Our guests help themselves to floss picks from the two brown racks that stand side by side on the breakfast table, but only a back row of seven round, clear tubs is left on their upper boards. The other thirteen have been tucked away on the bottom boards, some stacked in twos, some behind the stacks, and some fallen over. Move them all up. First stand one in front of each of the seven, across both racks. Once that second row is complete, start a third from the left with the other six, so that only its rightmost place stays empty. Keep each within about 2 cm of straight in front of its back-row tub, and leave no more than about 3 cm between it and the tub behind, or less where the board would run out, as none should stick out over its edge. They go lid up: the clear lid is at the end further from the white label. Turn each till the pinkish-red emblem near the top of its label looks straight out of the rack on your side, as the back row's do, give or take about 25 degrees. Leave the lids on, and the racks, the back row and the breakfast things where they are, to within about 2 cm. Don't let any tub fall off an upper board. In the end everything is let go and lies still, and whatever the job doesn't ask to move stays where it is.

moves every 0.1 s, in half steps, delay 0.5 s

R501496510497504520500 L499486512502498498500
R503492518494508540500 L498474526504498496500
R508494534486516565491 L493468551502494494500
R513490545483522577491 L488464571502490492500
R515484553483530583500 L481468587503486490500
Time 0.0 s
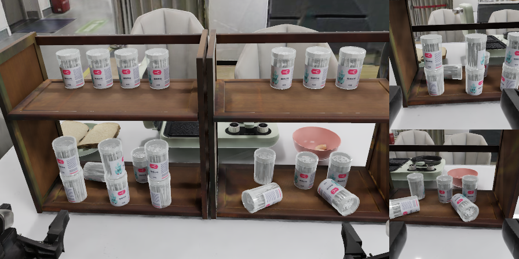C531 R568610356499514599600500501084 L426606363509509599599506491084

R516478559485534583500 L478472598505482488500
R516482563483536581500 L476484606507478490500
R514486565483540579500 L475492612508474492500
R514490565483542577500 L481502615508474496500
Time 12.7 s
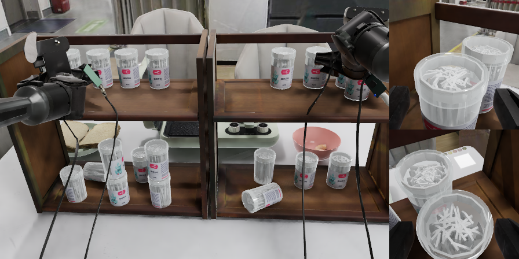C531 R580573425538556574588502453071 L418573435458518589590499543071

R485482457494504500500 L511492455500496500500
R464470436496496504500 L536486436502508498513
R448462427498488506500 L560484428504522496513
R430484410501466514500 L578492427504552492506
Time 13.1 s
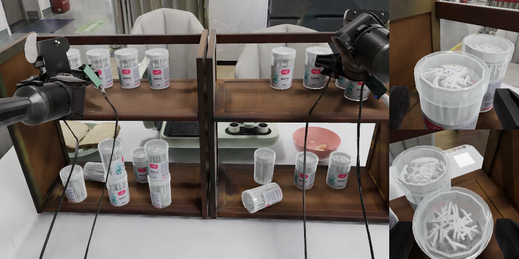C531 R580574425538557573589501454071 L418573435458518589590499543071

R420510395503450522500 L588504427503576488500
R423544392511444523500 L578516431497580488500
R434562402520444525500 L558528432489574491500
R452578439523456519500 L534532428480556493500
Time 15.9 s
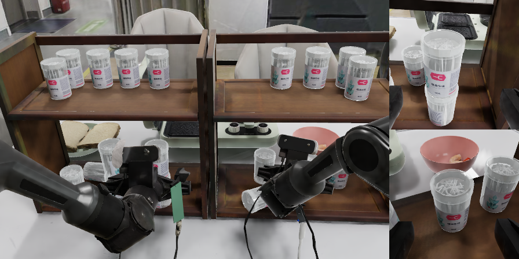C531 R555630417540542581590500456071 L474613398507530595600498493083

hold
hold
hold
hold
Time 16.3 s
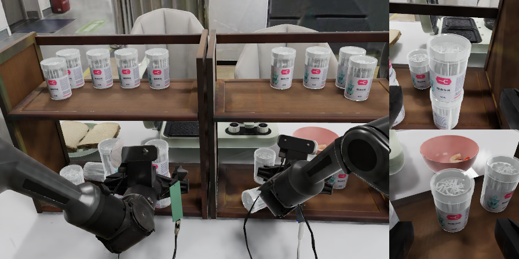C531 R555630417541542581589500455071 L472612399505528596600499496083

R505510522 L505506522500502498500
R511518543500496502500 L511512543500504498500
R524526561 L512516563
R530530566500496500500 L510518572
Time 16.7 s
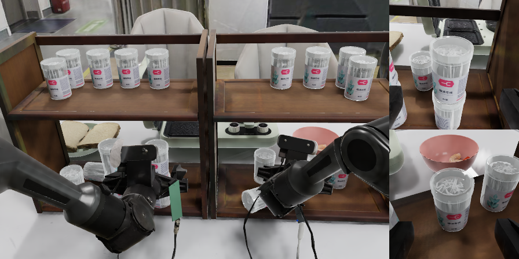C531 R555630417541542581589500455071 L472611399504527596600499496083

R532526558500498498500 L504514566498500500500
R529520548502502498500 L499510558500498500500
R520508533 L500504538500498498484
R511498521 L501498522500500496484
R505492512 L502494508500500496492
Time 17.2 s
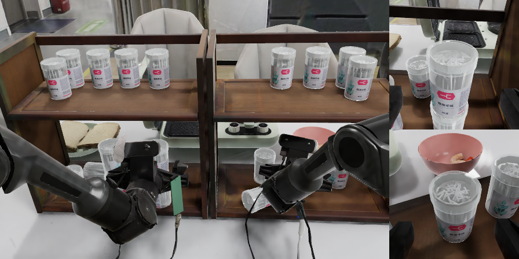C531 R558634424540542581589500455071 L472614407504526596600500496083

R502490506 L504492502
R500490504 L504490500
R502490504 L502490500
R502490504 L502490500
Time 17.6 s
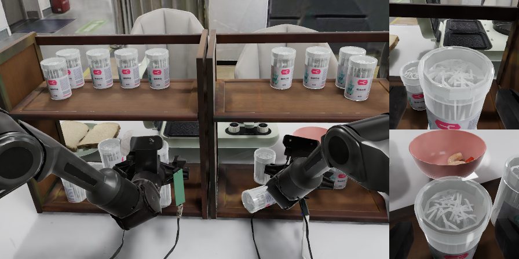C531 R562639431542542580589499454071 L472617416503527596600501497072

R502490502 L502492500
R500490502502498502470 L502492500500500496473
R498490502502498502470 L500492500500500496473
R500492500500500502484 L498494498500500498486
R500496498500500500492 L498496500500498498492
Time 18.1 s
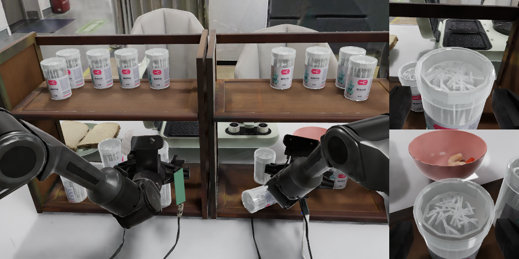C531 R562639432542542580589499454071 L472617417503527596600501497067

R502496500500500500492 L496498500502498500492
R502498498500502500492 L498498500502500500492
hold
hold
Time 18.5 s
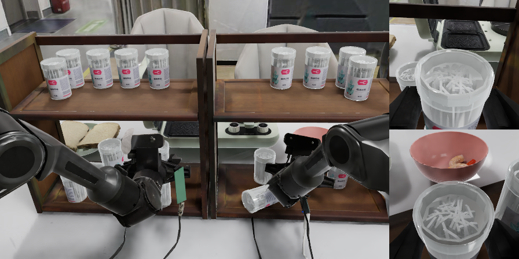C531 R562638432541542581589500455049 L473616416504527596600500496049

R500486494502498498490 L503490488498510498490
R497470488 L506480474496520496490
R490454461506490494490 L496476434489536491490
R478446435507482490490 L484478403481550487490
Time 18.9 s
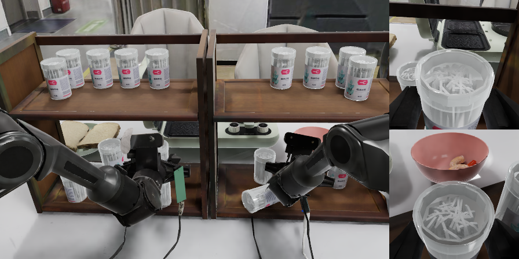C531 R562638432540542581589501455049 L472616416504528596600499497049

R458456400505466484490 L463478376475550485490
R439464381503450478490 L446478365473546486490
R434468368491434490490 L432456396476528493490
R434468366480424503490 L424438432478510499490
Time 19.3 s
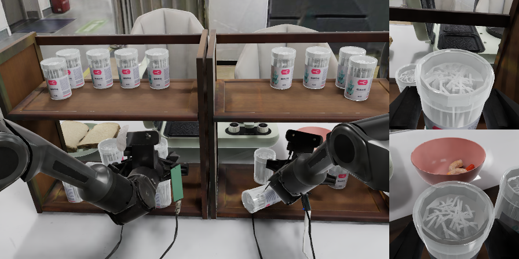C531 R562634431540541582589502455049 L472613414510528596599496491049

R450460375475432516490 L420406477482490507490
R465460384473442520490 L420378507486478507490
R486456397473460516490 L438372528492470506490
R496484434476480507490 L458410531496472504490
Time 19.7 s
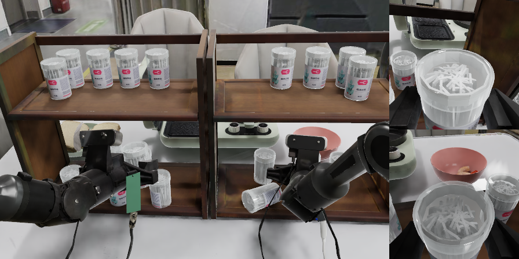C531 R556625415525537589597495475049 L465604394537533587593483466049

R502482440476486505490 L458404543500462504490
R505460458476494505490 L471414578508462506490
R508458473480500503490 L484448571504472504490
R517438481478508501490 L490464593508474506490
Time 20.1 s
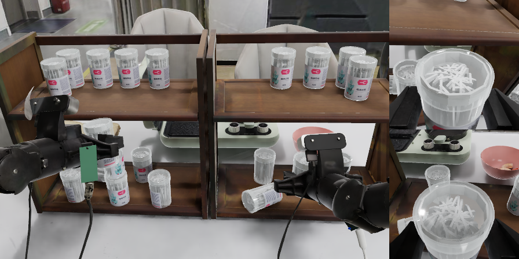C531 R548612394487544589599505513049 L451584389533538586594484471049

R524410499478520497490 L489494621505474510490
R525376515478526499490 L481506651507470512490
R523360545488534501490 L475536652503472514490
R516364567496534500490 L468554640499476514490
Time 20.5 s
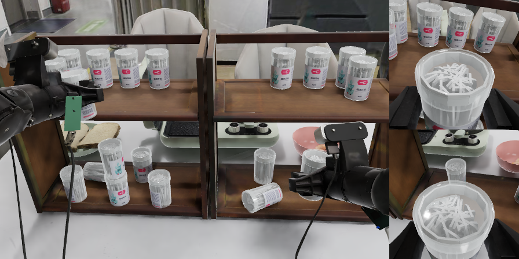C531 R548605384477549584597509522049 L444566394516533593598487487049

R508400606506532500490 L466556606495480514490
R504432634514528497490 L465552578493482512490
R501480658516524495490 L467530544495484510490
R500510668516520493490 L469514520498486506490
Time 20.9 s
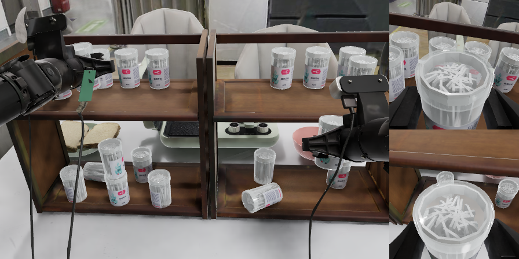C531 R553582382486554583599507512049 L442560415501525597600491501049

R503540658510516493490 L472504508500486504490
R512556642506514494490 L472502504500486504490
R516558607500512494490 L470504504498486504490
R515552581496508494490 L470506504496486504490
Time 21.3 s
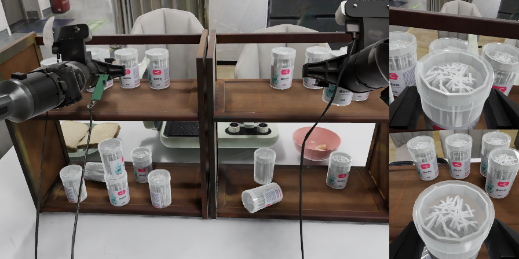C531 R557561396502547588600506494049 L441568431495526596600497506049

R509534550496506496490 L472506504496486504490
R504520530 L476504501498488502490
R501512518 L484502499498490500490
R499510514 L492500498
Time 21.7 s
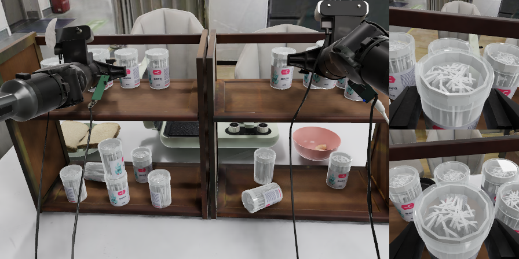C531 R559565418513541590599503485049 L441569433495526597600497506049

R499512514
R499512514
R499510510
R500506506
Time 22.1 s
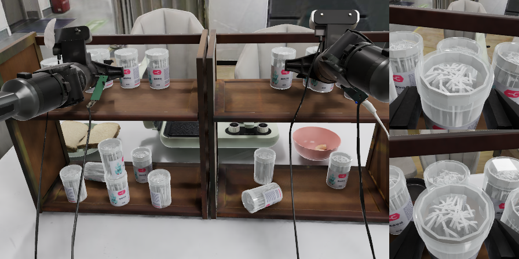C531 R560569425516542590598501482049 L438569433491526596599499510049

hold
hold
hold
hold
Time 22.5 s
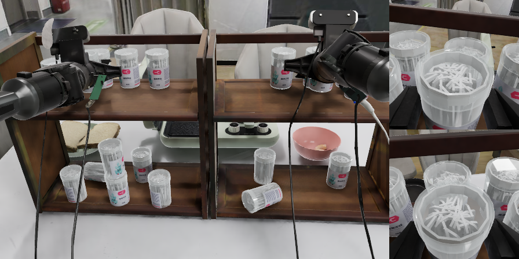C531 R560570426516542589598501482049 L437569433488527596599499513049

R502516500 L498516504
R504530504 L496530508
R502532502 L496532506
R502530502 L498528504
R500520500498498500514 L500516500498500502514
R500514498498500500511 L498508500498500502511
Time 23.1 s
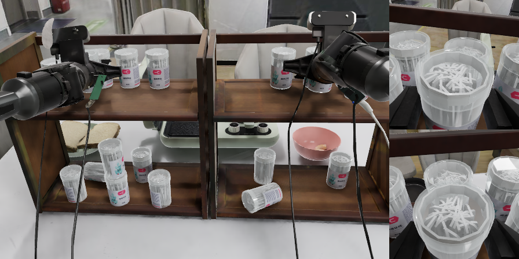C531 R560571426517542589598501481049 L437569433488527596599499513049

R502512498496500500505 L496508498498500502506
R502514496 L496508498
R502514496 L496508498
R502512496 L496508498
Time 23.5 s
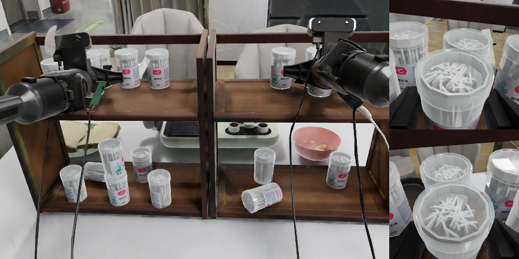C531 R561573427517541590598501481051 L437573434489527596599498512050

R502512496 L498506498
R502510498
R501502476496502498500 L499496476500498502500
R501492454496504498500 L497492454498496504500
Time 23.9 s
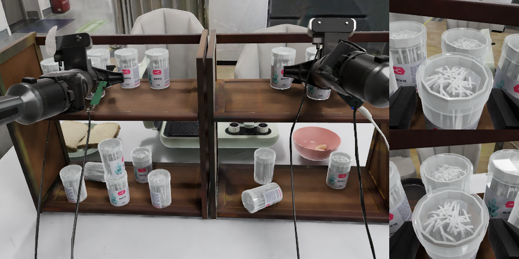C531 R561573427516541590598501482059 L437573434489527596599499512059

R494480430496500498512 L504488426496498504511
R483468419500496500512 L510486407492502502511
R484480397500488502518 L523498384486516497518
R487496381500480506513 L532512368478526493513
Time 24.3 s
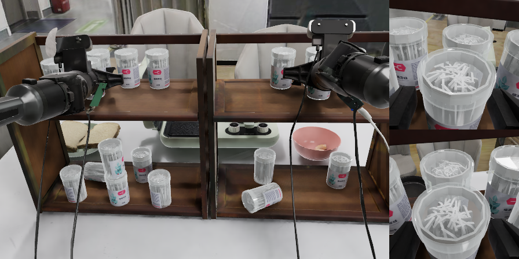C531 R561575427516542589598501482059 L437574434489528595599499512059

R497528380502476508507 L537524382481536485507
R504548392507474512500 L540534401485540477500
R510570431509480510500 L540544437496538474500
R514580463510484507500 L538546464506532472500
